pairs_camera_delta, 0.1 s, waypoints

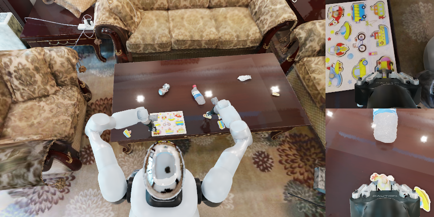R 388 55 1585, -11 23 97, 92 -34 19, 29. L -55 180 1513, 31 47 82, -1 87 -50, 11. Camera 1929, -1 -50 -87

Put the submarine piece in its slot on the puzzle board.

R: position x=+1 y=+0 z=+6 rotation rx=+0.2 ry=-0.3 rz=-0.2 grip=+1 | L: position x=-2 y=+1 z=+3 rotation rx=-0.1 ry=-0.1 rz=-0.1 grip=-11
